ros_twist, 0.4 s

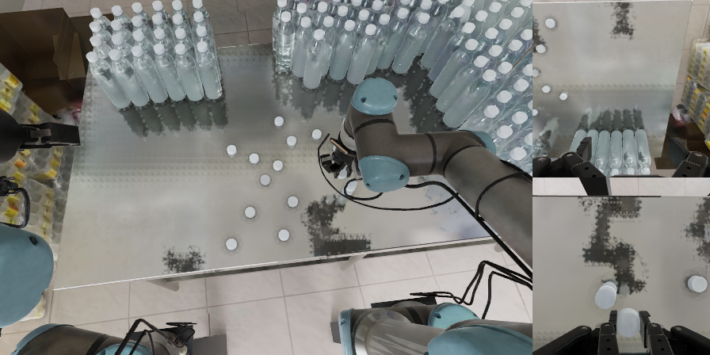R 400 -197 103, 0 0 -100, 0 100 0, 28. L 373 363 413, 47 0 -88, 1 100 0, 87. Camera 55 27 866, 42 -3 -91, -11 -99 -2

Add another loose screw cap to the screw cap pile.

right_twist: {linear: {x: -0.003, y: 0.000, z: 0.002}, angular: {x: 0.00, y: 0.00, z: 0.00}}
right_gripper: {position: 0.015}
left_twist: {linear: {x: 0.000, y: 0.000, z: 0.000}, angular: {x: 0.00, y: 0.00, z: 0.00}}
left_gripper: {position: 0.087}
